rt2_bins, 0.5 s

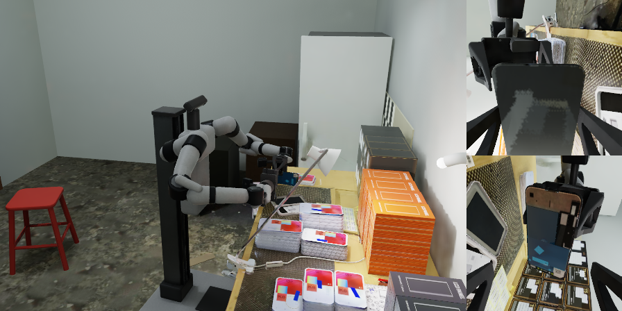R 440 -81 150, 5 98 -20, -2 20 98, 88. L 432 7 145, 7 -97 -22, -6 21 -97, 70. Base. Camera 830 -1659 863, -32 88 -34, 94 34 0

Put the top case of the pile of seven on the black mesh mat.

0 123 81 123 63 117 119 0 142 123 110 196 144 149 87 128 128 128
